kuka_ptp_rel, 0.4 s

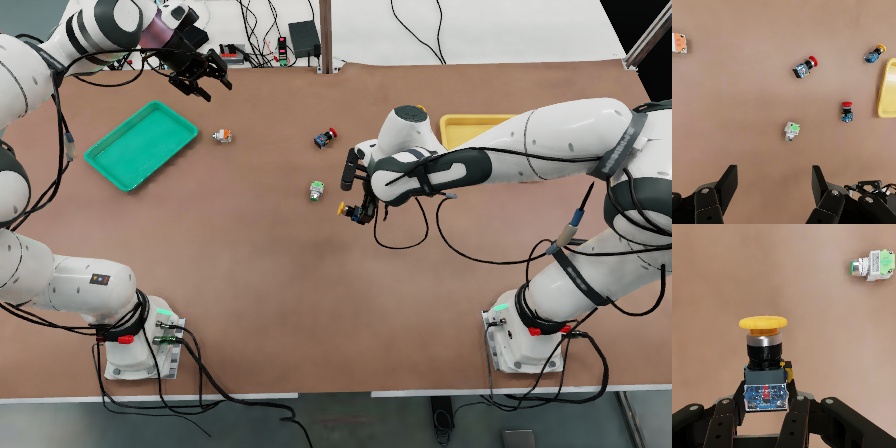R joints 26 -1 29 -141 27 143 -43, 244 -90 168, -16 24 -96, 96 -20 -21, 39. L joints -7 -7 -9 -118 -31 115 -7, 497 278 375, -2 -47 -88, 6 -88 47, 69. Camera -245 -17 1117, 44 0 -90, -1 -100 -1

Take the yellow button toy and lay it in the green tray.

R: PTP_REL {A1 -1.75, A2 4.02, A3 -1.61, A4 5.28, A5 6.20, A6 2.00, A7 14.68}
R: GRIP(0.2)
L: PTP_REL {A1 -3.76, A2 3.82, A3 -1.86, A4 -4.40, A5 -15.75, A6 9.09, A7 9.76}
L: GRIP(68.5)
